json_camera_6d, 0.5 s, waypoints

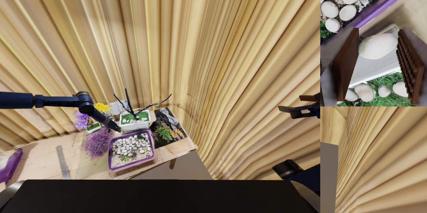R 506 -13 426, 0 -14 99, 88 -47 -7, 75. L -310 173 798, 12 50 85, -92 -27 29, 28. Base. Camera 844, 0 -71 -71
{"right": {"position": [0.506, -0.013, 0.426], "rotation": [-0.473, -0.873, -0.119, 0.881, -0.468, -0.067], "gripper": 0.075}, "left": {"position": [-0.310, 0.173, 0.798], "rotation": [-0.383, 0.819, -0.428, -0.915, -0.274, 0.295], "gripper": 0.028}, "base": [0.000, 0.000, 0.000]}

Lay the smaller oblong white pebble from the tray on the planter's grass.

{"right": {"position": [0.507, -0.013, 0.426], "rotation": [-0.473, -0.873, -0.119, 0.881, -0.469, -0.067], "gripper": 0.075}, "left": {"position": [-0.317, 0.083, 0.892], "rotation": [-0.459, 0.852, -0.252, -0.863, -0.360, 0.354], "gripper": 0.021}, "base": [0.000, 0.000, 0.001]}
